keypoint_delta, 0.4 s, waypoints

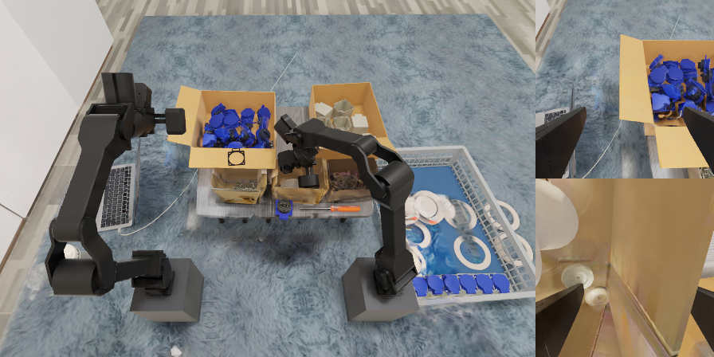R 132 788 563, 20 94 28, -6 -27 96, 86. L -292 545 547, 1 64 77, 100 1 -2, 86. Camera 822, 0 84 55, 100 0 0

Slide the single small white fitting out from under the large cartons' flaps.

R499495498495502507493496505 L500500500
